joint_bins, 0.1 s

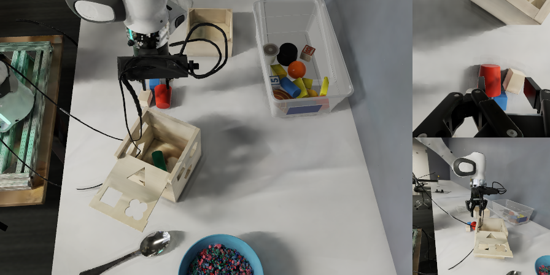R joints -16 -10 4 -140 -1 130 -102, 447 -98 121, -3 -3 -100, -100 -3 3, 52. Camera 530 -640 884, 3 46 -89, 100 -7 0

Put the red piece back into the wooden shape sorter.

128 129 128 127 127 131 130 150
